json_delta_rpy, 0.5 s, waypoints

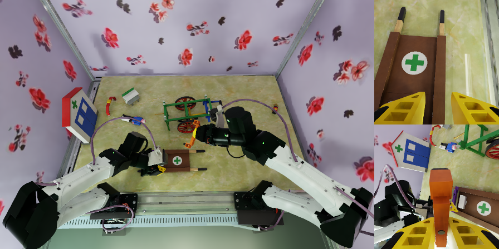R 200 -43 250, 33 81 -49, 20 -57 -80, 12. L 140 99 75, 3 -71 -70, -100 -8 4, 27. Camera -106 -5 847, 50 -1 -86, -1 -100 0

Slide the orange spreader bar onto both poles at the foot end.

{"right": {"position": {"x": -21.4, "y": -70.3, "z": -93.0}, "rotation": {"roll": -39.7, "pitch": 21.5, "yaw": -7.1}, "grip": 0.00}, "left": {"position": {"x": 0.1, "y": 5.0, "z": -7.9}, "rotation": {"roll": 4.9, "pitch": -2.0, "yaw": -3.4}, "grip": 0.29}}
